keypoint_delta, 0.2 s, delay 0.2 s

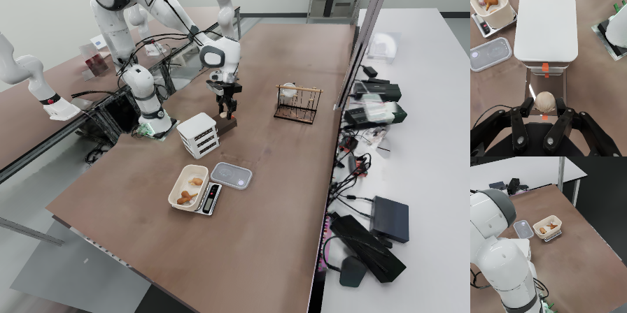R -123 629 838, -22 96 -18, -64 -1 77, 51. Camera 744, -8 76 65, 99 10 0

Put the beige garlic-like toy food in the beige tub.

R529458436464499533521500477
